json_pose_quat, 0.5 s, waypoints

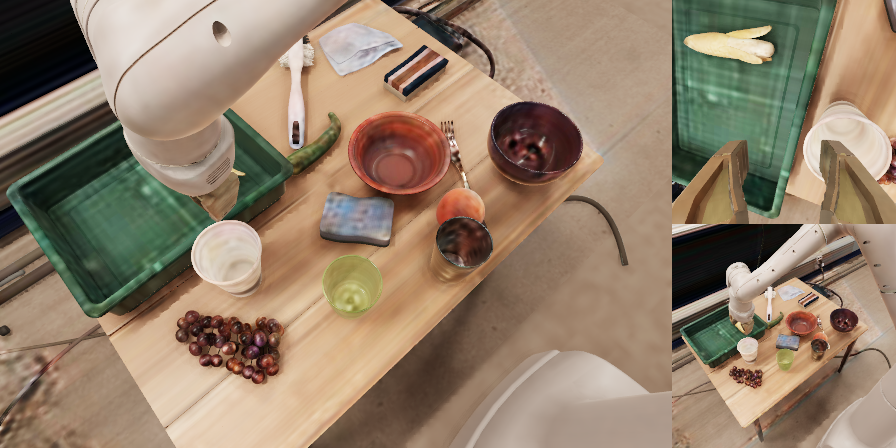R 612 205 166, 24 8 -97, -95 -17 -25, 79. Camera 297 271 618, 33 -31 -89, -69 -72 -1
{"arm": {"position": [0.612, 0.205, 0.166], "rotation": [0.108, -0.761, 0.636, -0.069], "gripper": 0.079}}

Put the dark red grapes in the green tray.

{"arm": {"position": [0.604, 0.211, 0.169], "rotation": [0.108, -0.786, 0.605, -0.073], "gripper": 0.080}}
